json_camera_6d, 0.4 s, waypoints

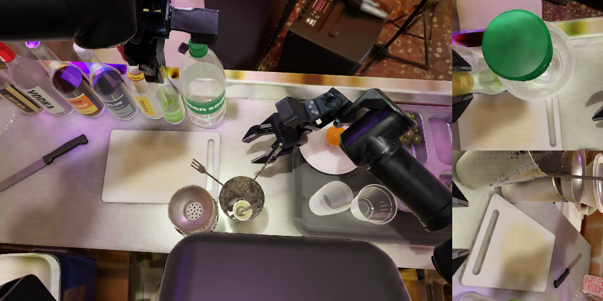R 63 -1 747, -77 44 46, -35 -89 28, 48. L -140 -159 648, -1 30 95, -7 95 -30, 25. Camera 810, 0 -29 -96
{"right": {"position": [0.063, -0.001, 0.747], "rotation": [-0.535, -0.049, -0.843, -0.352, -0.894, 0.276], "gripper": 0.048}, "left": {"position": [-0.140, -0.159, 0.648], "rotation": [0.998, 0.069, -0.014, -0.070, 0.952, -0.299], "gripper": 0.025}}

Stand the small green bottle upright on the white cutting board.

{"right": {"position": [0.063, -0.001, 0.747], "rotation": [-0.535, -0.049, -0.843, -0.352, -0.894, 0.276], "gripper": 0.048}, "left": {"position": [-0.143, -0.108, 0.631], "rotation": [0.997, 0.072, -0.019, -0.075, 0.951, -0.300], "gripper": 0.000}}
